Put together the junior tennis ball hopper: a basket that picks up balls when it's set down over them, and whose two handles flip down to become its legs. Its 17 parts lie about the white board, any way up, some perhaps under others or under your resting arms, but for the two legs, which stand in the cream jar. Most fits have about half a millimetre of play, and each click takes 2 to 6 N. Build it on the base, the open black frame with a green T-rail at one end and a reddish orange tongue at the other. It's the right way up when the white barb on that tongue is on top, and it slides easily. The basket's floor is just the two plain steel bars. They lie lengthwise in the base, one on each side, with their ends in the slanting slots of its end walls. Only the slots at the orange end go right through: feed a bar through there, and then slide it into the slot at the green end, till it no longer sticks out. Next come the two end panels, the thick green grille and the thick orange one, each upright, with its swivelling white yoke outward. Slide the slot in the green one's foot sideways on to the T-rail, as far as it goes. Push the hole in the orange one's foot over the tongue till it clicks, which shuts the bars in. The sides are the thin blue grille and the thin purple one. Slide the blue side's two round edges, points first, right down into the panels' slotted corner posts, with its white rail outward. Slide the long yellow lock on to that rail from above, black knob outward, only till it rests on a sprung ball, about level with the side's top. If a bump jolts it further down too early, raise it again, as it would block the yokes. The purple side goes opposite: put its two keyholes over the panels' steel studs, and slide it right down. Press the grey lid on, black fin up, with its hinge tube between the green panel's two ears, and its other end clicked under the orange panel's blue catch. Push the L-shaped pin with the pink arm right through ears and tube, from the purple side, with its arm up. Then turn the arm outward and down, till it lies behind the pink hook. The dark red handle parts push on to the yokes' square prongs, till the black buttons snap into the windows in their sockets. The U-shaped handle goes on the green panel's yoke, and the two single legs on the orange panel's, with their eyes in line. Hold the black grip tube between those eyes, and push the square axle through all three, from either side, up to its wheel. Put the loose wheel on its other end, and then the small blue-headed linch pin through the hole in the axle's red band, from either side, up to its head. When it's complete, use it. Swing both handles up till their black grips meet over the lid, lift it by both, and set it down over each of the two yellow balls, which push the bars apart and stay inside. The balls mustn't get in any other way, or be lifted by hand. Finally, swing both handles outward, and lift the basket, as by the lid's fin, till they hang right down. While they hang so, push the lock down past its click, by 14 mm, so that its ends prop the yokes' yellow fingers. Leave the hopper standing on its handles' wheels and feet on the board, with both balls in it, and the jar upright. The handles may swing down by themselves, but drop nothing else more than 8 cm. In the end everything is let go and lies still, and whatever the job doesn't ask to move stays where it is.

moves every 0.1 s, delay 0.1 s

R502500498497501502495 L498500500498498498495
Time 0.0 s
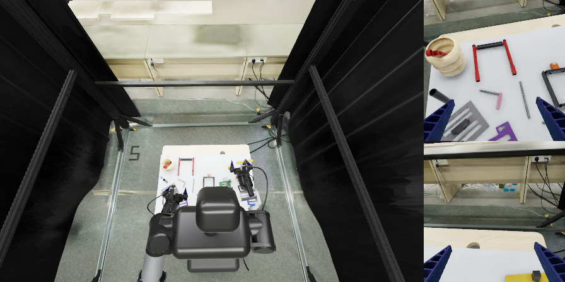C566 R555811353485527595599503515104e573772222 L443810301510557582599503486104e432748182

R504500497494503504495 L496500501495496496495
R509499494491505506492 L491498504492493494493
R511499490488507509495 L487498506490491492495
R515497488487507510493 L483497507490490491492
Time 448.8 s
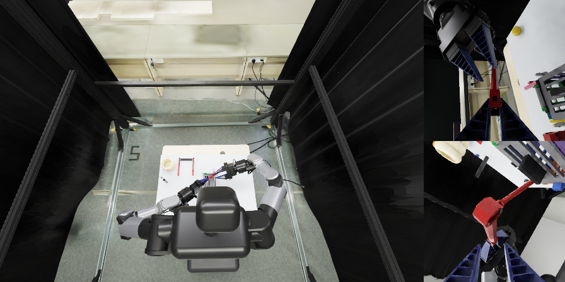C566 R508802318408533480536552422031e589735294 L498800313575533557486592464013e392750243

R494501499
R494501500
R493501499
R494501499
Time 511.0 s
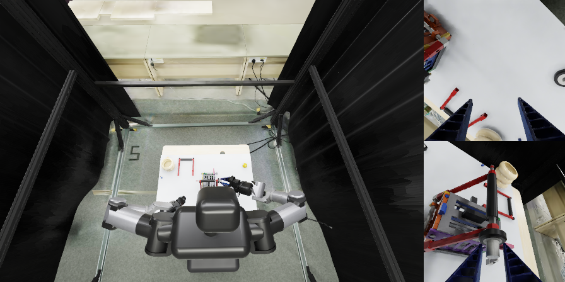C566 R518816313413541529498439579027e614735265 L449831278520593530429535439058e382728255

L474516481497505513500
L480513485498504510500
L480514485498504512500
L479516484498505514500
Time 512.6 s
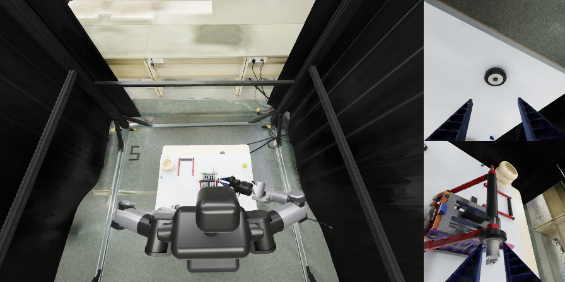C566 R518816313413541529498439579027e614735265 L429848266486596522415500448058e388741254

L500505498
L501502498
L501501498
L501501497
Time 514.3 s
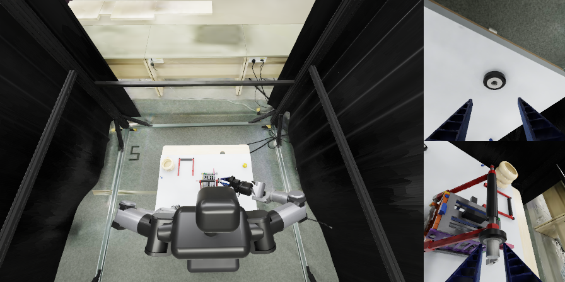C566 R518816313413541529498439579027e614735265 L429849266486597522414500448058e388742253

L499505501
L499504501
L500505501
L500506501
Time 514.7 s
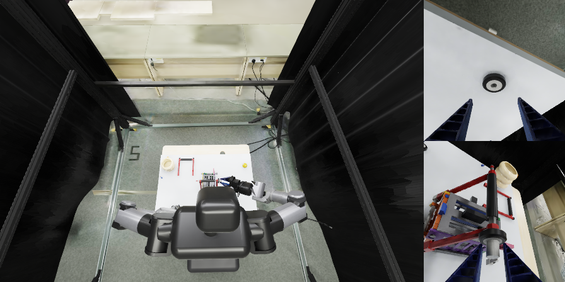C566 R518816313413541529498439579027e614735265 L429851266486597522414500448058e389743253

L500504501
L499504501
L500505501
L499506502
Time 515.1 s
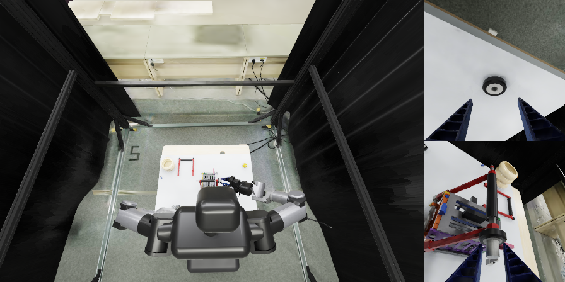C566 R518816313413541529498439579027e614735265 L429852266486597522414500448058e389744254

L500504501
L499504502
L499505502
L499506503
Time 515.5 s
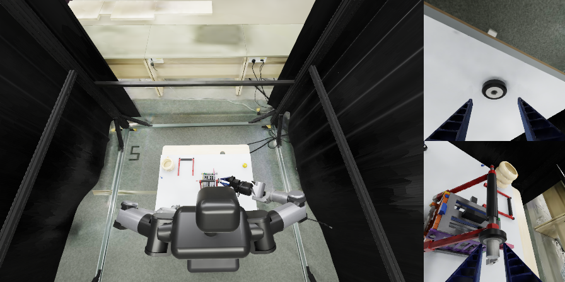C566 R518816313413541529498439579027e614735265 L428854266486597522414500448058e390745254

L500504502
L500504502
L500505502
L499506502
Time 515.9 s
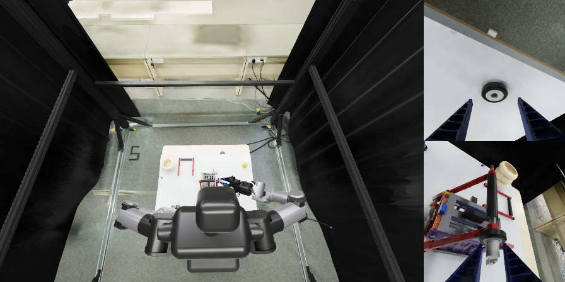C566 R518816313413541529498439579027e614735265 L428856267486597522414500448058e390745254

L499504501
L499504501
L500505502
L499505502
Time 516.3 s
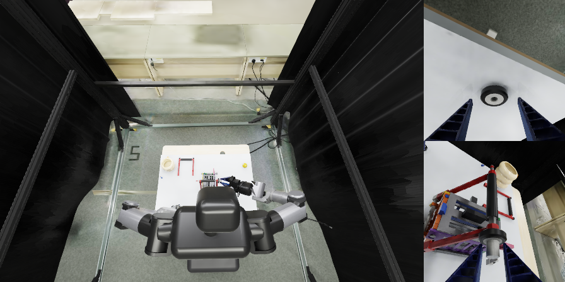C566 R518816313413541529498439579027e614735265 L428858267486597522414500448058e391746254

L499504502
L499504502
L500503501
hold
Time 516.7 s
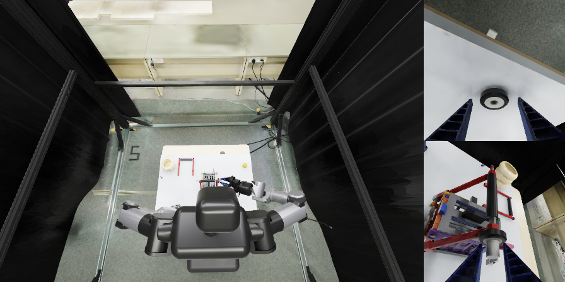C566 R518816313413541529498439579027e614735265 L428859267486597522414500448058e391747254

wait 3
L501500501
L501500502
hold
hold
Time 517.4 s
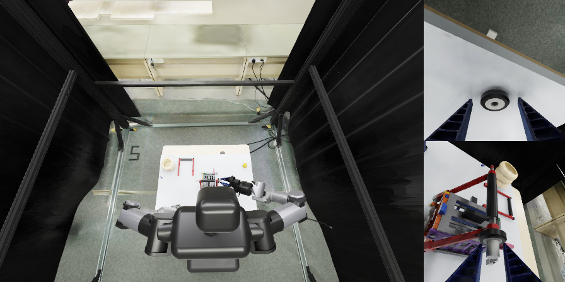C566 R518816313413541529498439579027e614735265 L428859267486597522415500448058e391747254

hold
hold
hold
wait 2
L500500500500500500460
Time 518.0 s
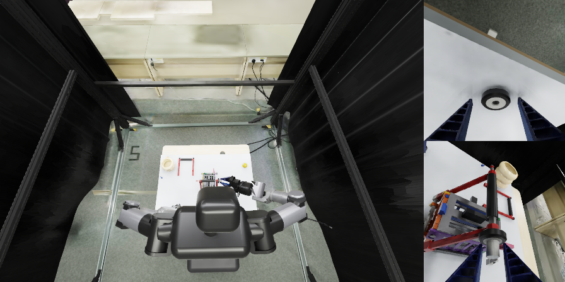C566 R518816313413541529498439579027e614735265 L428859268486597522414500448059e391747254

L500500500500500500460
L500500500500500500460
L500500500500500500466
L500500500500500500466
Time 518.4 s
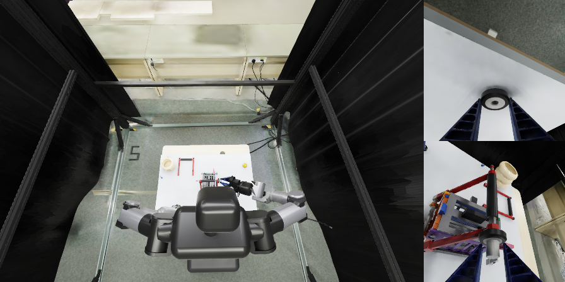C566 R518816313413541529498439579027e614734265 L428859268486597522414500448036e391747254

L500500500500500500466
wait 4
R505498499 L500495500
R509496497 L500489500
R515493494 L500482500
R519490491 L500477500500499499490
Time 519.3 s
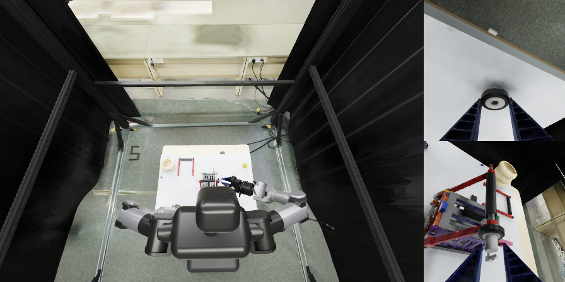C566 R521815313413540529498438579027e616732265 L428856268486597522414500448036e390745254

R514485493504497499500 L503482501500493497490
R506480496507495499500 L505488502501488495490
R497476501511492498500 L506492503502485493490
R493476504514490497500 L505494501501483492490
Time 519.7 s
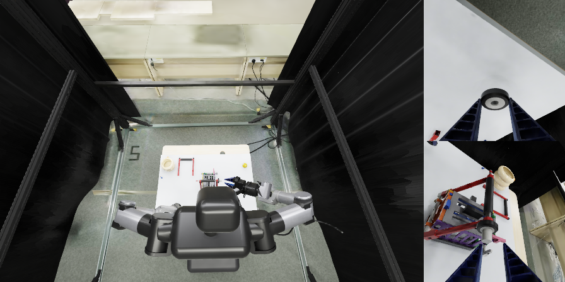C566 R526808311412539528493433574027e619725263 L429850269489597522422505438036e388742254

R490476506515489497500 L507494502500483492490
R490476507515489496500 L507494503500483492490
R489476507515489496500 L508493504501483492490
R488478506515489497500 L508493504500483493490
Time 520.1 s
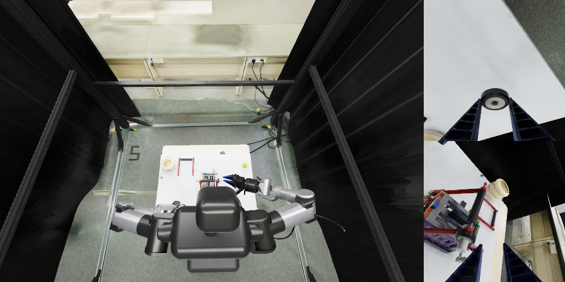C566 R522798313410538522480419555027e619720265 L432848271494597522441514420036e386740252

R488480506515489497500 L510492504499483492490
R488480507514489496500e496486515 L510491506500483492490
R489481507515489496500e495486517 L510491505500483493490
R489483506515489497500 L512491505499483492490
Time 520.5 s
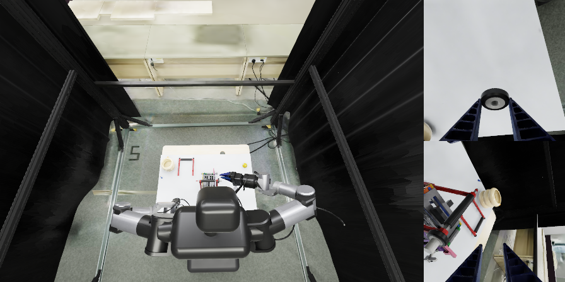C566 R517789315409538516469411532027e618716270 L436844273499598521465520408036e385738251

R489487506514489497500 L512490506499483492490
R489489506515489496500 L512490507499483493490
R491493506515489496500 L512490507498483493490
R491496505514489497500e491493518 L513489508498483492490
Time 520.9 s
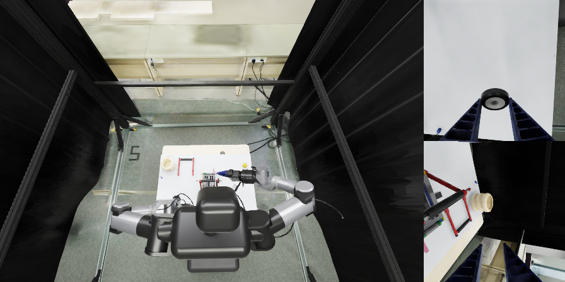C566 R512784318408539509461408506027e615713275 L440841276505598520493520402036e385738251

R487503505511492498500e488497520 L514488509498483492490
R484509504507494498500 L514488508498483493490
R485509502503497498500 L514488509498483493490
R487507502 L516488508498483493490
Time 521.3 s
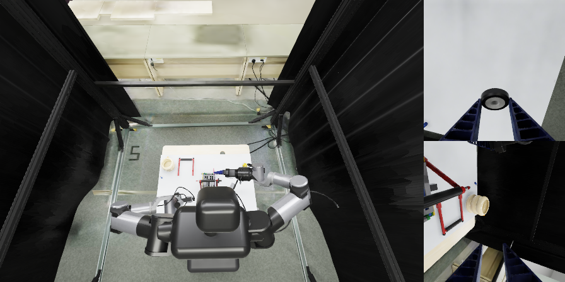C566 R507785319409540505459409490027e611713281 L446836280510598519520517404036e385737252

R492503500 L515487509497483493490
R497501499 L516487508497483493490
R499501500 L516486512498483493490e503505500
Re497497504 L517486510497484492490
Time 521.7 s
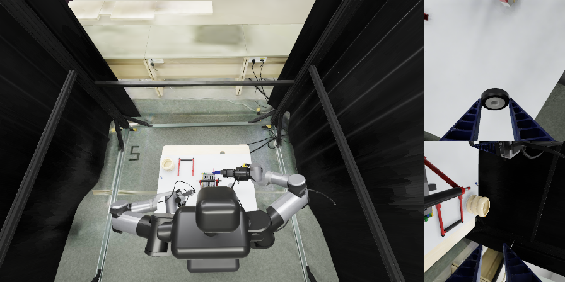C566 R504786319409541505459410489027e610714283 L452831284515597519546510412036e386738253

Re497497504 L516487510496483493490
L516487510496483493490
L517486512496484493490
L516486511496484494490
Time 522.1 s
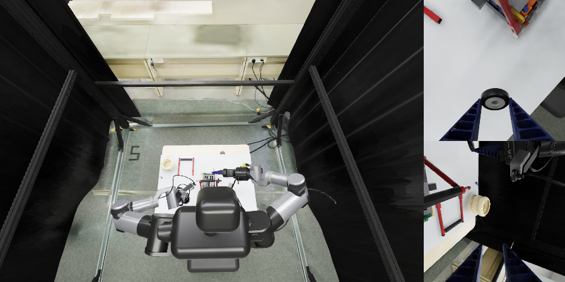C566 R504787319409541505459410489027e609714284 L459826288521596518567499426036e387740254

L516486512496483494490
L516486511495483493490
L516486512495484493490
L515487512495484494490
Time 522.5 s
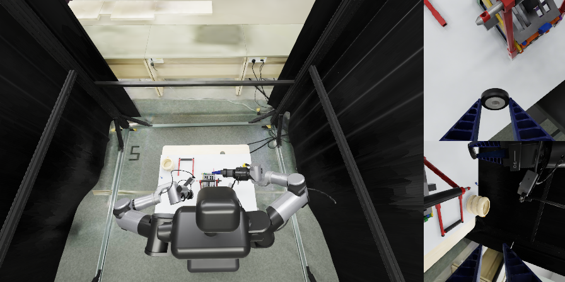C566 R504787319409541505459410489027e609714284 L465821292526595517581488443036e389743256

L515487512495483494490
L516486512495483494490
L516486511494484494490
L516487511494484493490
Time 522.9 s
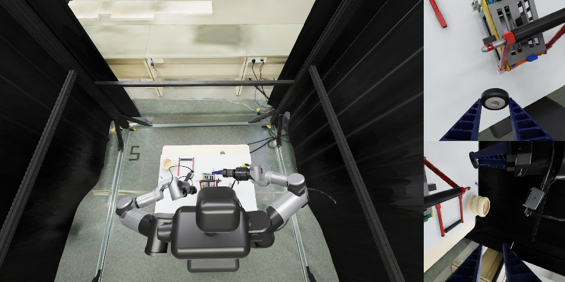C566 R504787319409541505459410489027e609714284 L471815297531594517591476467036e392746259

L515487512494484494490
L514487511493484494490
L515487511493484494490e512512504
L515488511493484494490e513512503
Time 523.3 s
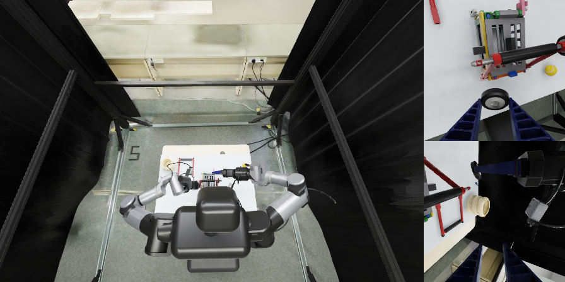C566 R504787319409541505459410489027e609714284 L478809302537592515593464495036e397749262

L515488510493484494490
L513488511492484494490
L514488510492484494490
L514488510492484495490
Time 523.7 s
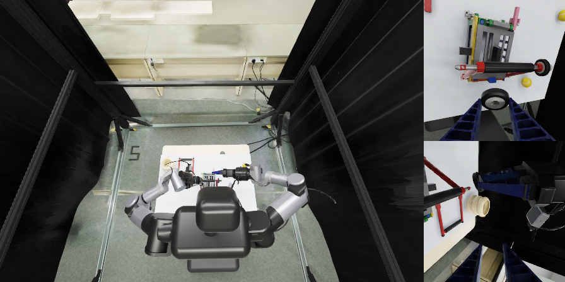C566 R504787319409541505459410489027e609714284 L484804306542590514587456522036e401753264

L514488509492485494490
L513488510492485494490
L512490509491485495490
L512490508491485495490
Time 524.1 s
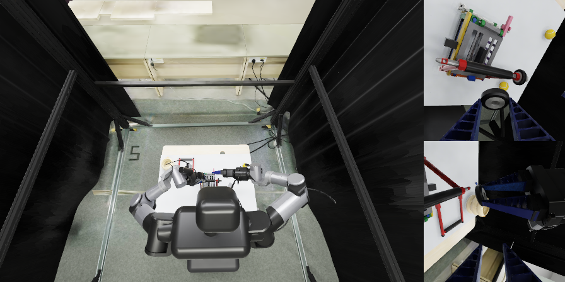C566 R504787319409541505459410489027e609714284 L490799310546588514575453547036e406756267

L512490508491485494490
L512490508491485494490
L510491508490485495490
L510491507490485495490
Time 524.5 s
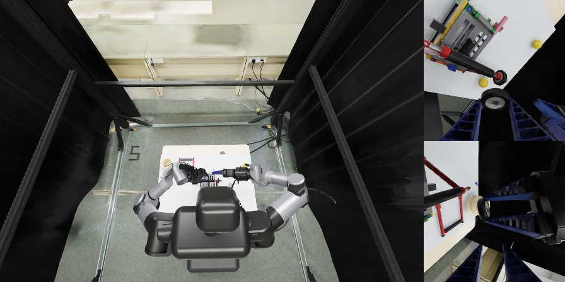C566 R504787319409541505459410489027e609714284 L495795314551585513558455568036e411758268

L509492507490485495490
L509492506490486495490
L509493506489486494490
L508493506490486495490
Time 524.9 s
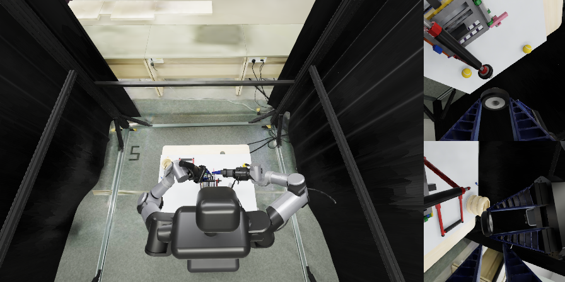C566 R504787319409541505459410489027e609714284 L499791316555583512537463585036e415760270

L504496504494491497490
L503497503494492497490
L504497503491489496490e500500501
L503498501493492497490e499499501
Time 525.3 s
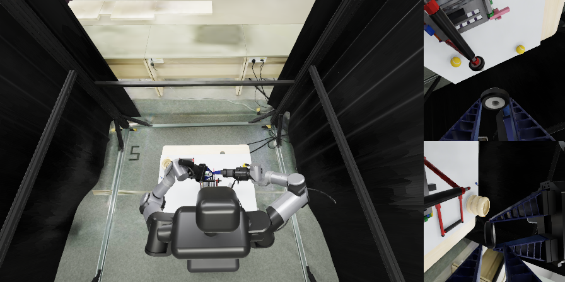C566 R504787319409541505459410489027e609714284 L502789318559580511521472594036e417762270

L502499502494493498490
L503498502492491497490
L504497502492491497490
L503498502493492497490
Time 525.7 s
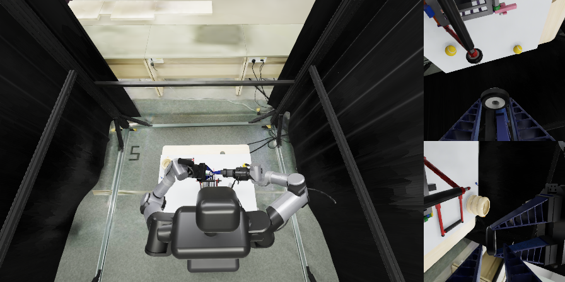C566 R504787319409541505459410489027e609714284 L503788319561578510508481598036e418762270

L502499502494493497490
L501500501496496499490
hold
hold
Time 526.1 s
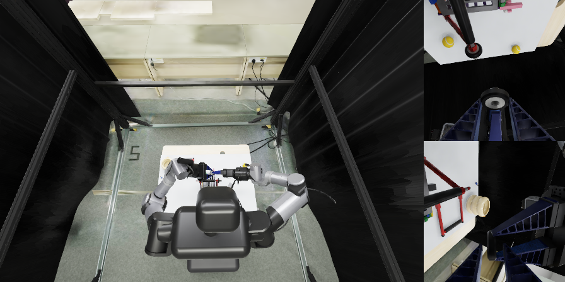C566 R504787319409541505459410489027e609714284 L504787320563577510500488599036e419763269

hold
hold
R498501501
R495502502
R497502501
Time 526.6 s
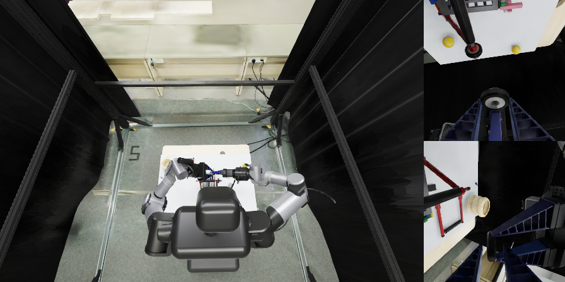C566 R503787319409541505459410489027e609714284 L504787320563577510500488599036e419763269

R496501502
R495503502
R495503502
R495503502
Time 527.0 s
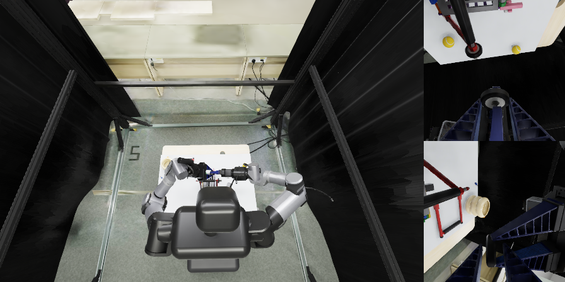C566 R501788320409541505459410488027e608715285 L504787320563577510500488599036e419763269

R494503502
R495502501
R495503501
R494503501
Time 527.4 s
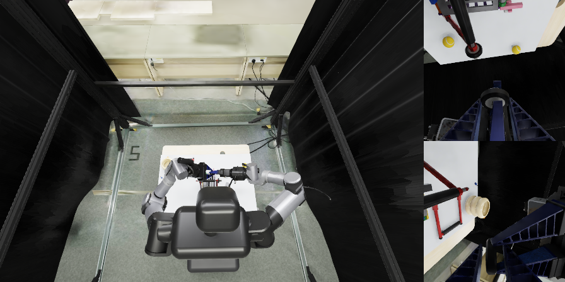C566 R499789320409541505459410489027e607717286 L504787320563577509500488599036e419763269

R495503500
R495503501
R494503501
R495502501
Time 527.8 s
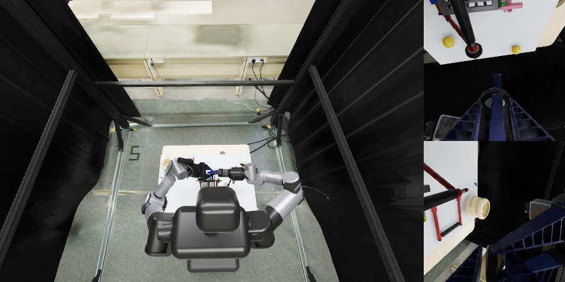C566 R497790320409541505459410488027e605718287 L504787320563577509500488599036e419763269

R496502501
R497502501
R498501500
hold
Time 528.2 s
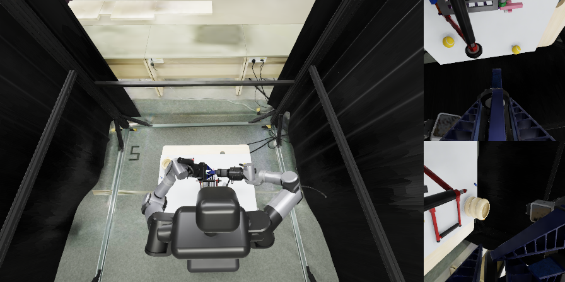C566 R495791321409541505459410488027e604720288 L504787320563577509500488599036e419763269

hold
hold
R500500500500500500473
R500500500500500500473
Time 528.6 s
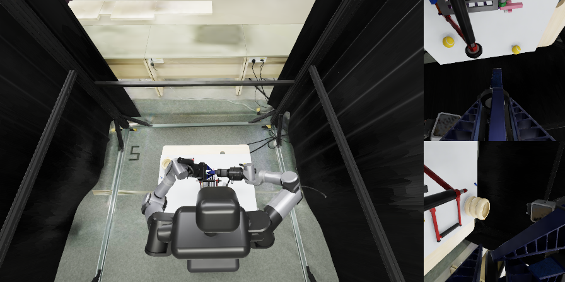C566 R495791321409541505459410489021e604720288 L504787320563577509500488599036e419763269

R500500500500500500486
R500500500500500500491
R500500500500500500491
R500500500500500500491
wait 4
L500500500500500500516
L500500500500500500516
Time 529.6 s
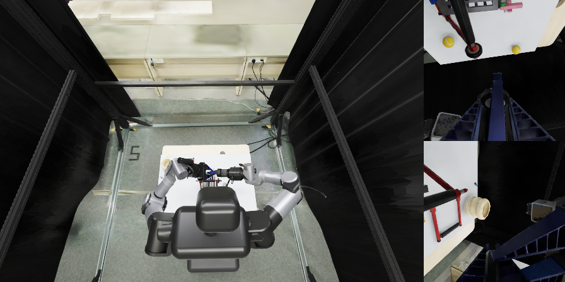C566 R495791321409541505459410489010e604720288 L504787320563577510500488599036e419763269

L500500500500500500513
hold
hold
hold
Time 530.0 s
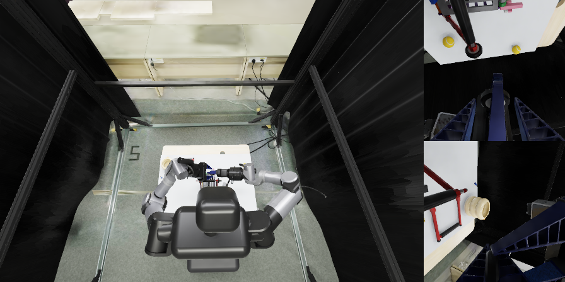C566 R495791321409541505459410489010e604720287 L504787320563577509500488599050e419763270

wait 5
R499499500501500504491 L492491499
R499498500501501507491 L484482498
R499498501501503511491 L481477499
R497496501502503515491 L482476499
R498497501502504517491 L489486500501501497500e482490499
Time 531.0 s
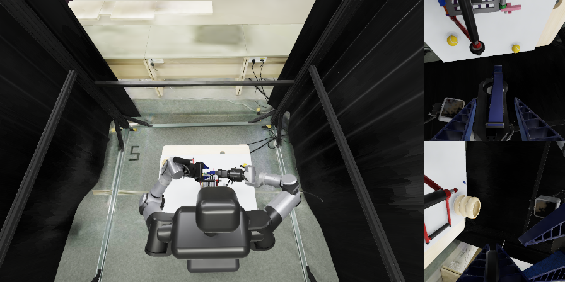C566 R494789320404528507471405487010e605727284 L498781318563577509500489599050e415761270

R498496503502504517491 L495496501501502494500e485495493
R498497503502504516491 L495505500499504490500
R499497503503504516491 L494506502498505486500
R500499502502503512491 L492508503497505484500
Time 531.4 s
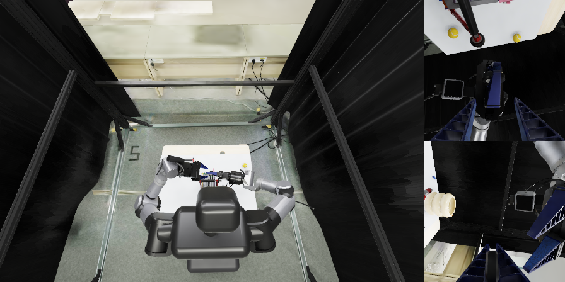C566 R492787320401503511495401485010e602741279 L496779318572569506505487599050e411760267

R501500502501503508491 L491509504498505484500
R501499502500502504491 L491510504497505485506
L491509504497505485506
R501500502 L493508503497505485500
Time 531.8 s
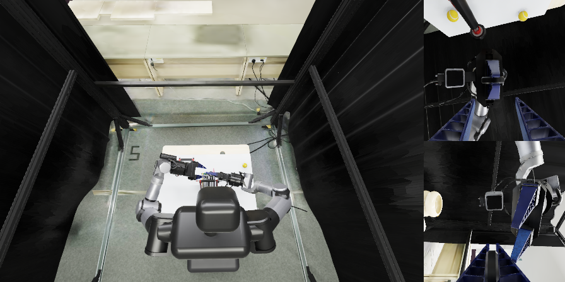C566 R492787320401493514505401485010e599747277 L493782319586551497511486598054e412763262

R501500502 L494507502497505485500
L501505502498503490500
L506505502499500495500
L508502499500501497500
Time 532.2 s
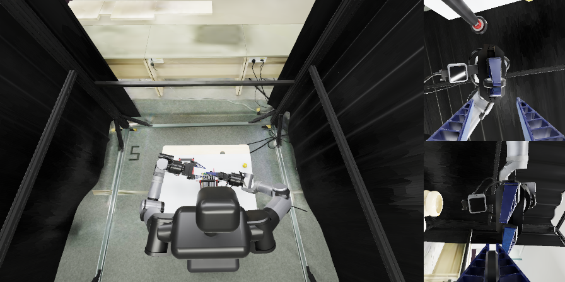C566 R492787320401493514504401485010e599747277 L492784320593536491515486598055e416765263

L506502499
L506501500
L506501500
L505502500e497498501
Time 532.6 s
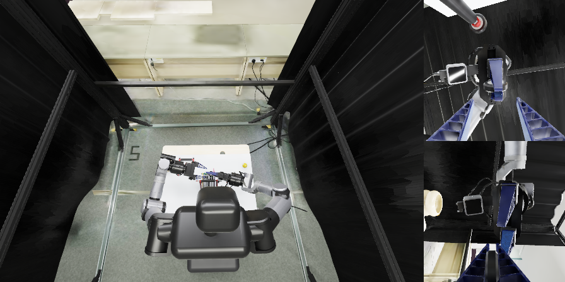C566 R492787321401493514505401485010e599747277 L495785319594534490516486598055e418765263

L505502500e497498501
L503501500
hold
hold
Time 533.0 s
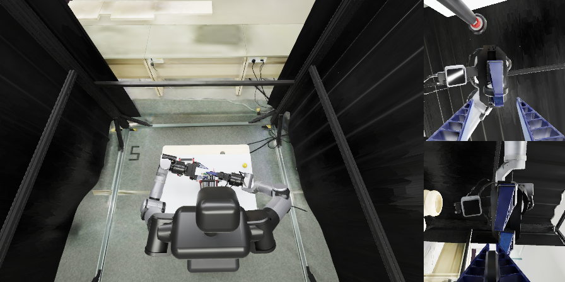C566 R492787321401493514505401485010e599747277 L496786319594534490515486598055e417765263

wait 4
L502501500
L504501499
L504501499
L503501499499501499500
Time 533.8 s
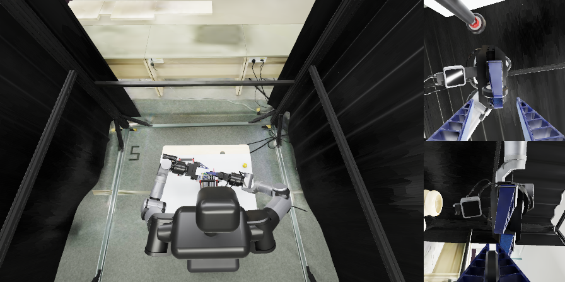C566 R492787321401493514505401485010e599747277 L497786319594534490515485598055e418765264

L504502499
L505502499
L503501500
L503502500
